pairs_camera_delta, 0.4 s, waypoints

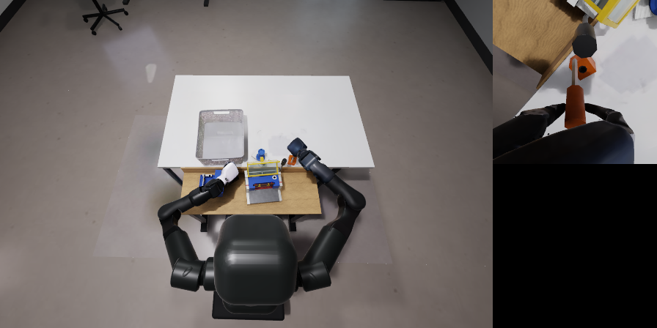R 265 -61 1042, 27 23 94, -64 -69 35, 21, tips -17 97 165, -18 137 178, -22 93 113, -40 97 114, -58 100 109. L -98 38 1120, -33 -21 92, 87 -45 21, 21, tips -11 110 155, -12 158 164, 3 107 105, 22 112 108, 41 115 108. Camera 1116, 1 -40 -92

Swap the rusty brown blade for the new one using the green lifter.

R: position x=-59 y=+61 z=-42 rotation rx=+0.3 ry=-3.3 rz=-9.7 grip=-21 thumb thumb_x=+0 thumb_y=+0 thumb_z=+0 | L: position x=+28 y=+1 z=-80 rotation rx=+5.2 ry=-1.4 rz=+1.3 grip=-21
